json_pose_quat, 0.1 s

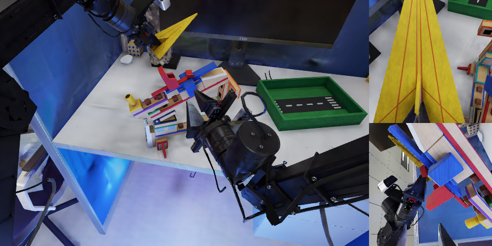R 327 -21 226, 90 42 14, -2 36 -93, 33. L 509 72 265, 44 -58 -69, -85 -51 -12, 3. Camera -57 8 536, 71 -2 -71, 0 -100 3
{"right": {"position": [0.327, -0.021, 0.226], "rotation": [0.697, -0.483, 0.443, -0.291], "gripper": 0.033}, "left": {"position": [0.509, 0.072, 0.265], "rotation": [0.144, 0.787, -0.475, 0.367], "gripper": 0.003}}

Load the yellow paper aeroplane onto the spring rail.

{"right": {"position": [0.322, -0.027, 0.223], "rotation": [0.685, -0.510, 0.403, -0.330], "gripper": 0.034}, "left": {"position": [0.483, 0.056, 0.298], "rotation": [0.162, 0.773, -0.491, 0.368], "gripper": 0.000}}
